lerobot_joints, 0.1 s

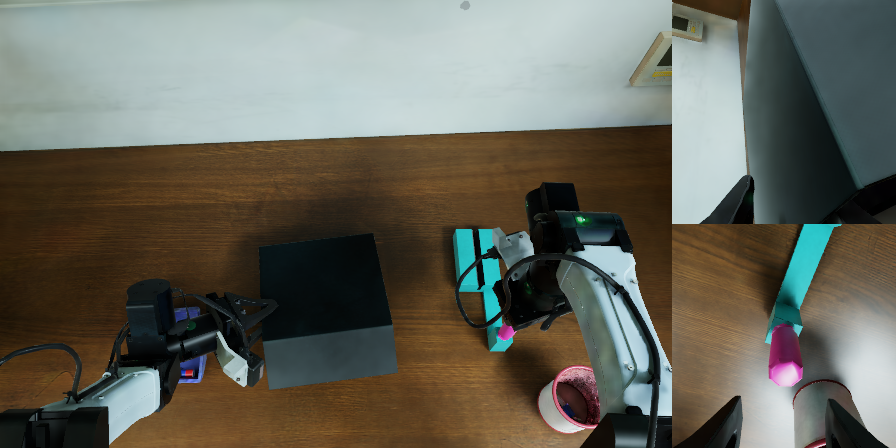R joints -4 101 85 -76 1 -21, 319 -277 155, -1 -1 -100, 29 -96 1, 40. L joints -1 99 36 23 58 108, 350 101 113, 39 -86 -33, -41 16 -90, 28. Camera 60 -7 941, 47 0 -88, -3 -100 -1
{"right_j1.pos": -4.3, "right_j2.pos": 100.5, "right_j3.pos": 85.3, "right_j4.pos": -75.7, "right_j5.pos": 1.0, "right_j6.pos": -20.8, "right_grip.pos": 39, "left_j1.pos": -0.7, "left_j2.pos": 99.0, "left_j3.pos": 36.1, "left_j4.pos": 23.4, "left_j5.pos": 58.4, "left_j6.pos": 108.4, "left_grip.pos": 27}

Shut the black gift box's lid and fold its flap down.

{"right_j1.pos": -4.3, "right_j2.pos": 100.5, "right_j3.pos": 85.3, "right_j4.pos": -75.7, "right_j5.pos": 1.0, "right_j6.pos": -20.8, "right_grip.pos": 39, "left_j1.pos": -0.9, "left_j2.pos": 98.5, "left_j3.pos": 34.2, "left_j4.pos": 24.6, "left_j5.pos": 57.5, "left_j6.pos": 107.8, "left_grip.pos": 28}
